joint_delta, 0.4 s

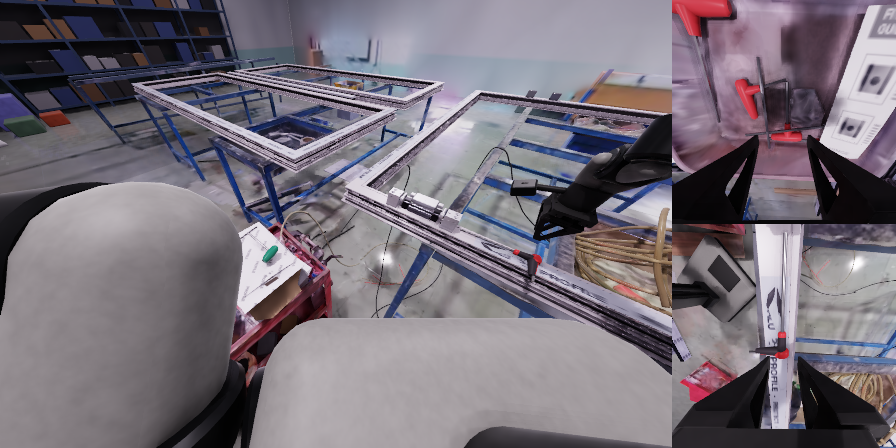R joints -106 74 -109 -91 35 36 -59, 369 -433 322, 1 0 -100, 77 -64 0, 33. L joints -36 83 -69 -60 -62 -47 2, 233 585 107, 3 -4 -100, -75 66 -5, 58. Torso joints 596. Base. Camera 65 61 664, 70 0 -72, 0 -100 0

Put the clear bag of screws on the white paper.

R500500500500500500500501 L553536505482529540489501 B500500502
